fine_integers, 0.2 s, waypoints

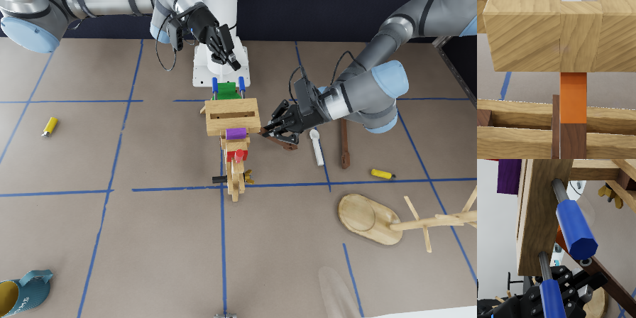R 341 44 305, 73 60 -31, -24 -20 -95, 0. L 496 130 204, -2 -74 -67, -99 -6 10, 15. Camera 807 5 703, -41 7 -91, 6 100 5
34077,4380,30516,-17474,8248,-5991,0,49564,13038,20422,17939,-16168,6933,1467

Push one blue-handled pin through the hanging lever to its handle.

34008,4430,30488,-17418,8315,-6002,0,49653,12634,21071,17748,-16037,7136,42
